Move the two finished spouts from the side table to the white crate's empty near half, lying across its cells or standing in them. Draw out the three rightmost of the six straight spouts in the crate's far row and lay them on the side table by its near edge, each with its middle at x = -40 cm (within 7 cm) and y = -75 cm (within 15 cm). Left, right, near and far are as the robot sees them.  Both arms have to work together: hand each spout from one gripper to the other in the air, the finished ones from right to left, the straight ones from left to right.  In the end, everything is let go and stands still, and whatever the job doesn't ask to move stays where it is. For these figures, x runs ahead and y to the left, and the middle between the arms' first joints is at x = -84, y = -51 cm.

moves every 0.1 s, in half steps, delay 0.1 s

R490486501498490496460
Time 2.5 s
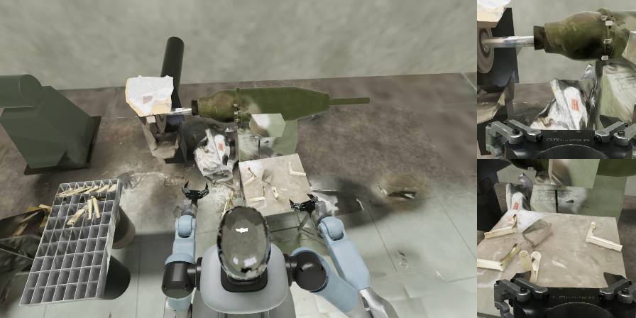C557 R576815396472557577594501534104e621769251 L439817421505528596600502494104e437809260

R480470504495480491460
R467448509493466485460e577412575
R459436512492458481466e589384599
R457450512490454477478
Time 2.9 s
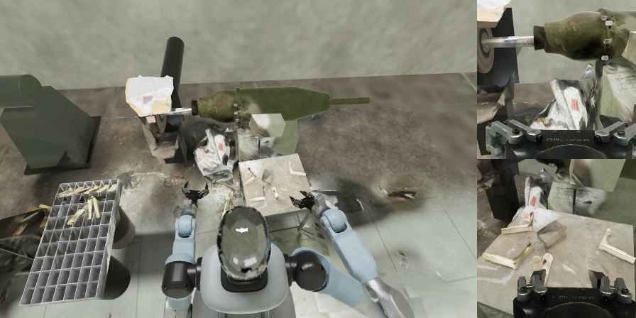C557 R570808397463563568586497550059e631758261 L439817421505528596600502494104e437809260

R459466510490454479488
R461482512490456479500
R462494517490456479500e524364629
R459504512490454479500e504356635
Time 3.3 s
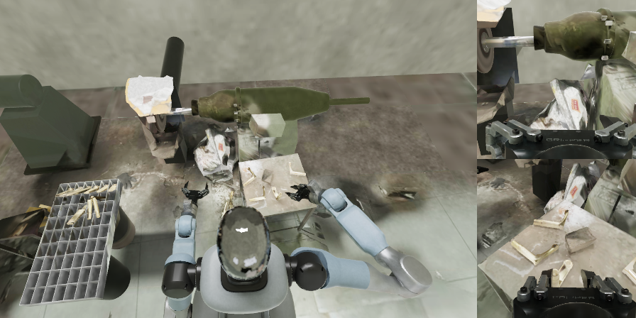C557 R560801399453573549564490576042e641735285 L439817421505528596600502494104e437809260

R461510510490454477500
R461512510488454479500
R461512512488454479500
R462526517490456479500
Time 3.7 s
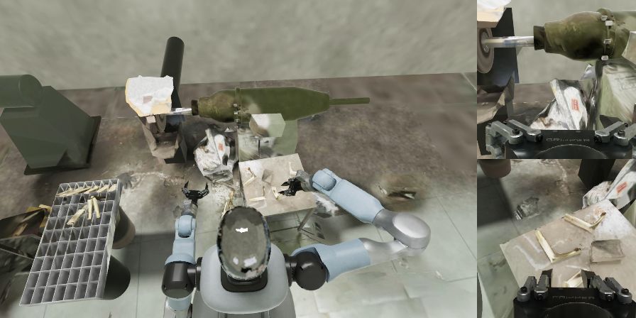C557 R550803401451584526532490594042e637709312 L439817421505528596600502494104e437809260

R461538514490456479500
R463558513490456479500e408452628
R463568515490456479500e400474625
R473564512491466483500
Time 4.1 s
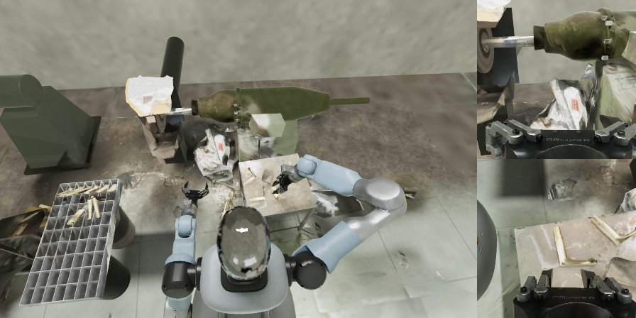C557 R541811403459591504499495600042e621696337 L439817421505528596600502494104e437809260

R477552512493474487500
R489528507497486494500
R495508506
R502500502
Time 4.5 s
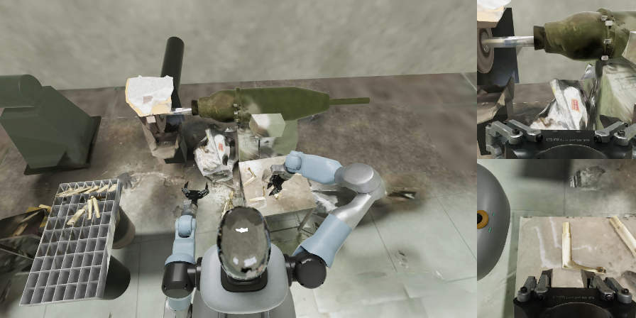C557 R537819404466594495483499598042e609696351 L439817421505528596600502494104e437809260

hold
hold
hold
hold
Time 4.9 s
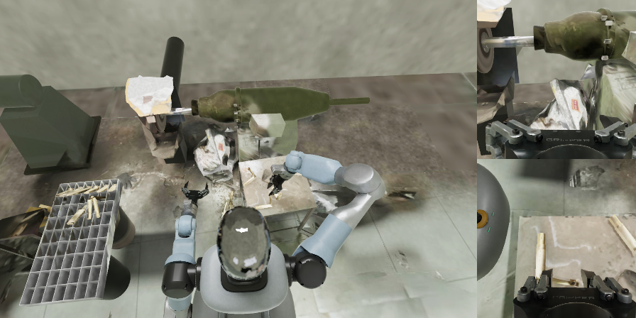C557 R538819404466594495483499599042e609696351 L439817421505528596600502494104e437809260

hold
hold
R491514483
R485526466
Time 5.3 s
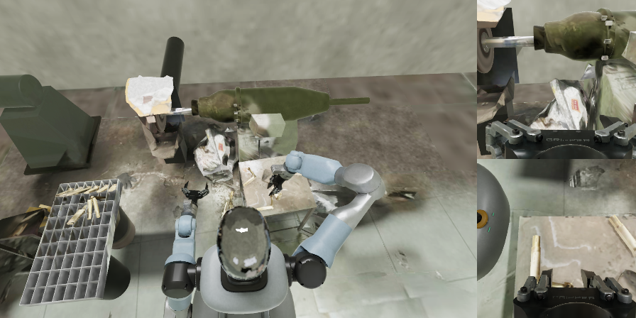C557 R537820404466594495483499599042e610696351 L439817421505528596600502494104e437809260

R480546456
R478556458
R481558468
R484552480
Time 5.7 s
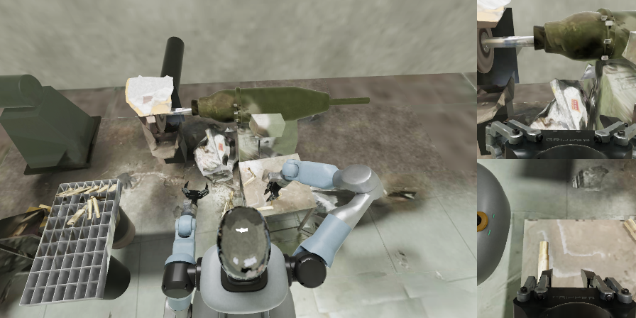C557 R533828398466594495483498599042e609699352 L439817421505528596600502494104e437809260

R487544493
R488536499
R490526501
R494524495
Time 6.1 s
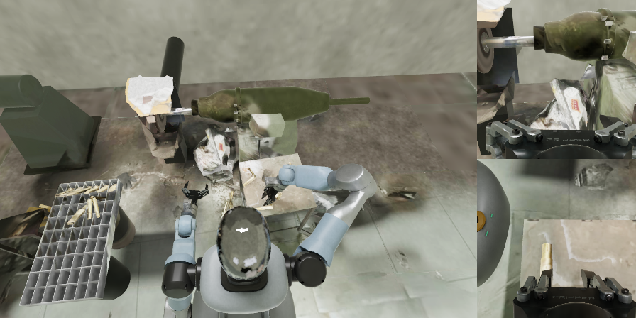C557 R530835397466594495483499598042e607703356 L439817421505528596600502494104e437809260

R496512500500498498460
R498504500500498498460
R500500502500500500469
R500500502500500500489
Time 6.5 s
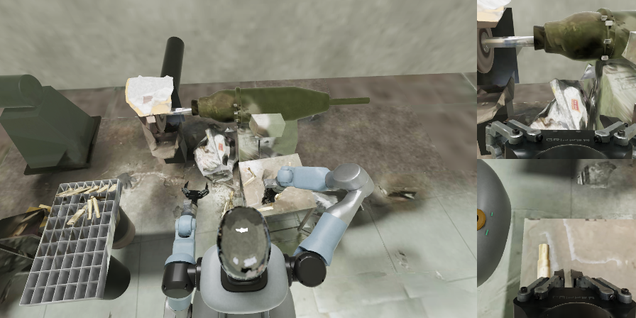C557 R530838396467594494482499598006e605705357 L439817421505528596600502494104e437809260

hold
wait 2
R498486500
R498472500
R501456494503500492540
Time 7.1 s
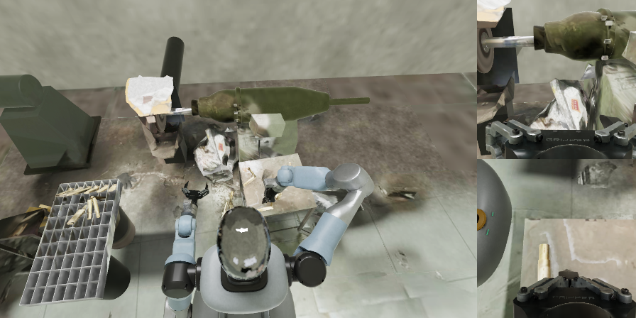C557 R530837396467594494482500598000e605704357 L439817421505528596600502494104e437809260

R505448488503498484540
R512456475504496480534
R523472470504496478515
R527500466501498484500
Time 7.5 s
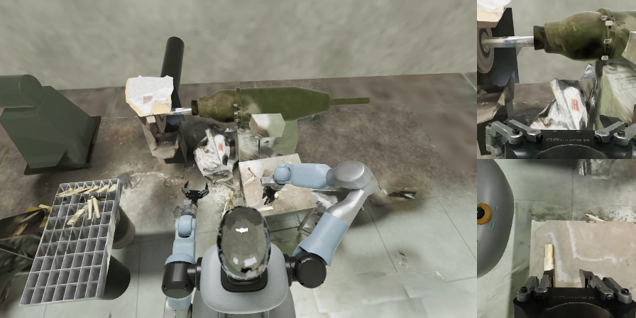C557 R532829393478597496481499598039e604696355 L439817421505528596600502494104e437809260

R523516472503498492500
R518528480
R509532485e489504511
R503534492e480506516
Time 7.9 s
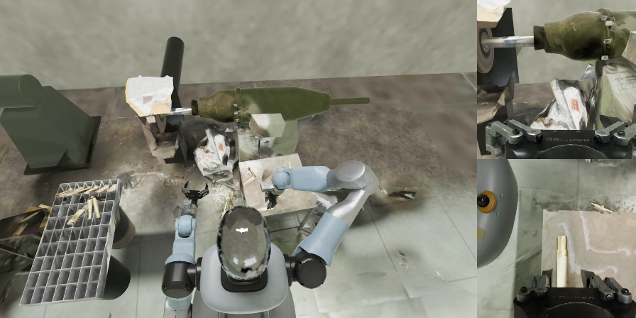C557 R535831389483598498480498598041e604695355 L439817421505528596600502494104e437809260

R499534494
R498526498
R498520498
R500512500500500500460
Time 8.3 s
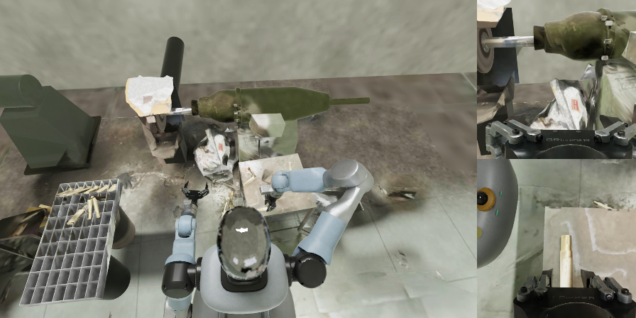C557 R535837388483599498479499598041e601697357 L439817421505528596600502494104e437809260

R500506498498500500460
R500502500500500500470
R500500500500500500484
R500500500500500500484e494494501
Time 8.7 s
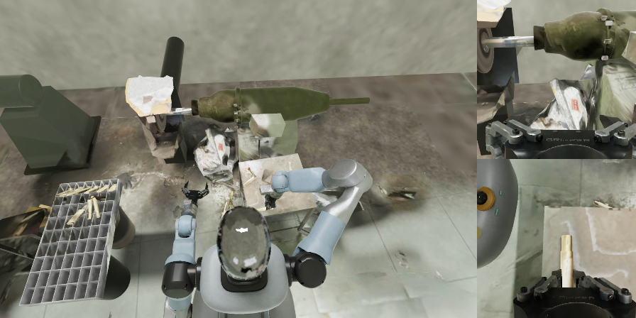C557 R535838388483599497479499598017e601697358 L439817421505528596600502494104e437809260

R502500500500500500484
hold
hold
R502480500 L507492493501508508460
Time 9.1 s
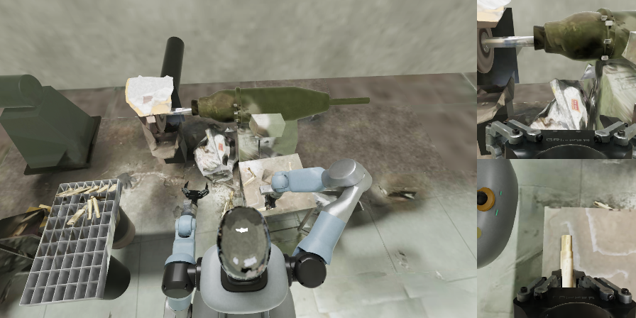C557 R534838388483598497479499598017e600697358 L439817421505528596600502494104e436809259

R502458500 L514482483501516516460
R481432506508500505490 L522470474502526524460e401470483
R463420511513500509490 L531462467503534530467e385460483
R428418516522498518490 L534460463503538534479
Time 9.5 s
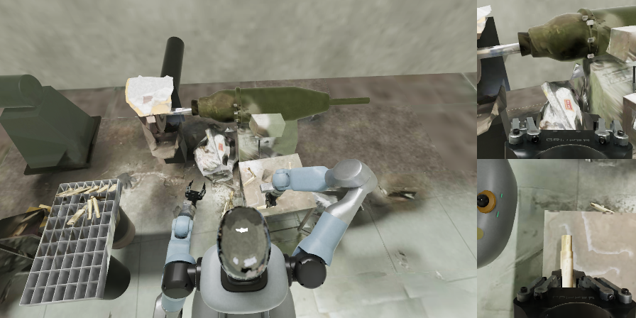C557 R533829389482598500480496598017e602692354 L442813418514529595597515481059e424805258

R404422521532498523490 L536458461503538536489
R388426520538496528490e512486483 L532456463505536537500
R380426519541494530490e503492494 L534454463505538535500
R378428517541494532490 L534456461503538534500
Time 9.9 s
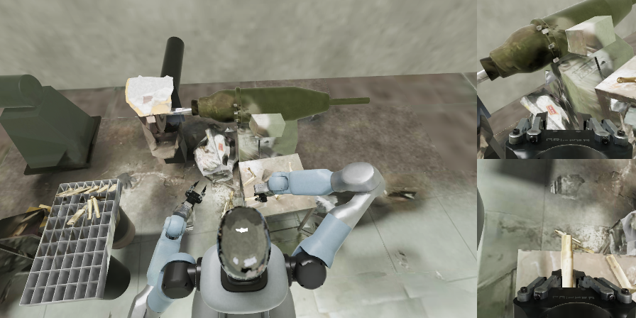C557 R518816394468593520482474595017e606689350 L447806411529532590584536460043e406797256

R378430513539496532490 L530456463503536536500
R382434513537496530490 L532456463505538537500
R384434514538496528490e458520540 L533454465505538537500
R405448509530496523490e454512538 L531454465505536537500
